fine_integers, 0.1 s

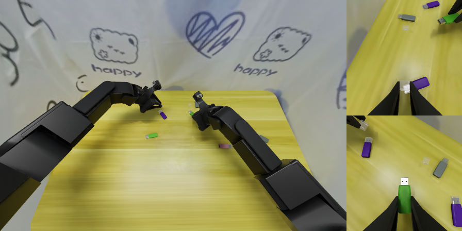R 525 -67 59, 48 40 -78, 63 -77 -1, 18. L 584 97 58, 19 -67 -72, -96 -29 2, 15. Base. Camera 218 24 593, 50 1 -87, 2 -100 0
52468,-6726,5944,-26066,-9249,-9067,1750,58427,9653,5803,20548,-15096,8208,1454,0,0,0

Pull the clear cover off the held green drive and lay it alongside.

54709,-5087,6083,-27077,-7458,-9216,0,58990,10025,5909,20640,-15097,8245,0,0,0,-1
